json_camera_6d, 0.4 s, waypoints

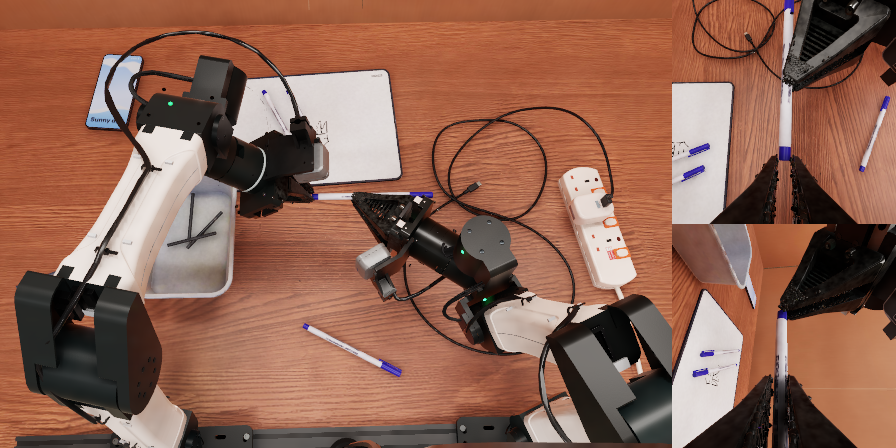R 36 -30 794, -82 -51 26, -2 -43 -90, 8. L -40 -41 790, 67 28 69, 1 92 -38, 7. Camera 905, 0 -35 -93
{"right": {"position": [0.036, -0.030, 0.794], "rotation": [-0.570, 0.746, -0.345, -0.016, -0.429, -0.903], "gripper": 0.008}, "left": {"position": [-0.040, -0.041, 0.790], "rotation": [0.743, -0.263, -0.616, 0.012, 0.925, -0.380], "gripper": 0.007}}

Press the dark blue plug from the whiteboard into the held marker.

{"right": {"position": [0.039, -0.033, 0.794], "rotation": [-0.583, 0.741, -0.333, -0.016, -0.420, -0.907], "gripper": 0.002}, "left": {"position": [-0.045, -0.042, 0.792], "rotation": [0.767, -0.252, -0.591, 0.026, 0.931, -0.363], "gripper": 0.002}}
